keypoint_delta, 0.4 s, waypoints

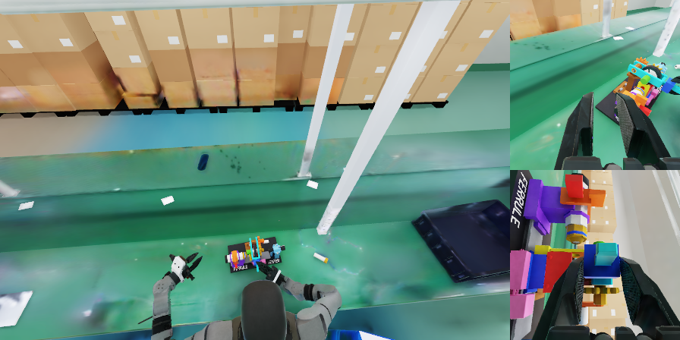R 2 1024 317, -83 -6 55, 2 -100 -9, 30. L -249 895 310, 59 23 78, 80 0 -60, 20. Camera 1129, -1 75 66, 100 1 0

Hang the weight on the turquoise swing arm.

R500499505502472499501531505 L500500500496500503503500497
